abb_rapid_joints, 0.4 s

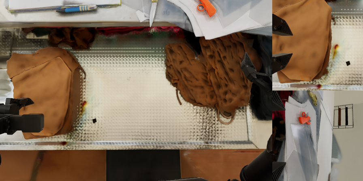R joints -1 -9 -31 -146 -3 66 45, 486 -336 307, 94 25 -25, 25 -97 -1, 103. L joints 52 57 59 -144 -17 22 -87, 295 421 211, 26 -1 -96, -96 3 -26, 40. Camera 222 52 962, 18 0 -98, 0 -100 0
T_ROB_R: MoveAbsJ [-0.7,-9.4,-30.8,-146.1,-2.9,66.1,44.5], vmax, fine, tool0;
T_ROB_R: g_MoveTo 103.0;
T_ROB_L: MoveAbsJ [51.6,57.2,59.1,-143.5,-17.0,22.1,-87.5], vmax, fine, tool0;
T_ROB_L: g_MoveTo 39.5;

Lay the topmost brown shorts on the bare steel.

T_ROB_L: MoveAbsJ [58.6,46.6,59.8,-144.5,-20.3,11.6,-82.6], vmax, fine, tool0;
T_ROB_L: g_MoveTo 39.3;
